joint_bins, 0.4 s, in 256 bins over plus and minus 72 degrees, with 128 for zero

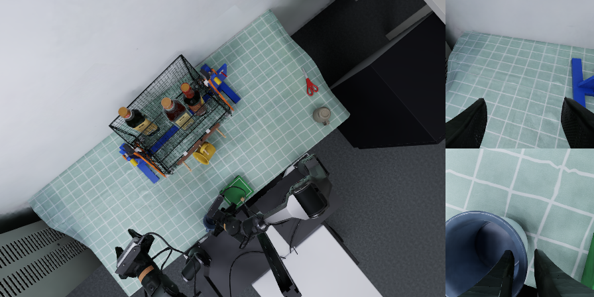R joints 85 111 -72 -23 42 86, 84 117 56, 24 24 -94, 28 -94 -17, 17. L joints 12 43 -47 3 42 -3, 240 358 298, 79 25 -56, 27 -96 -5, 58. Camera 252 -44 1085, 3 -2 -100, -63 -78 0

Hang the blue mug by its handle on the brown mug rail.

128 128 128 128 127 128 0 128 128 128 128 128 128 153
